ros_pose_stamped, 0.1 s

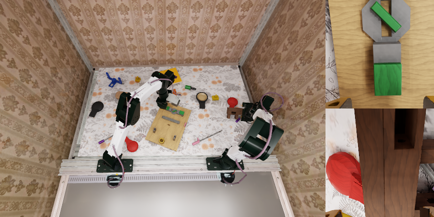R 295 -462 73, 56 -4 -83, -82 9 -56, 55. L 360 9 73, -8 -17 -98, -92 39 1, 48. Camera -169 16 958, 49 2 -87, -1 -100 -3
right_pose: {position: {x: 0.2952, y: -0.4619, z: 0.0730}, orientation: {x: -0.640, y: 0.710, z: -0.213, w: 0.202}}
right_gripper: {position: 0.0546}
left_pose: {position: {x: 0.3603, y: 0.0088, z: 0.0734}, orientation: {x: 0.549, y: -0.831, z: 0.049, w: 0.079}}
left_gripper: {position: 0.0484}

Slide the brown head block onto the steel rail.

right_pose: {position: {x: 0.3014, y: -0.4666, z: 0.0538}, orientation: {x: -0.635, y: 0.714, z: -0.221, w: 0.195}}
right_gripper: {position: 0.0545}
left_pose: {position: {x: 0.3601, y: 0.0085, z: 0.0735}, orientation: {x: 0.548, y: -0.831, z: 0.049, w: 0.079}}
left_gripper: {position: 0.0494}
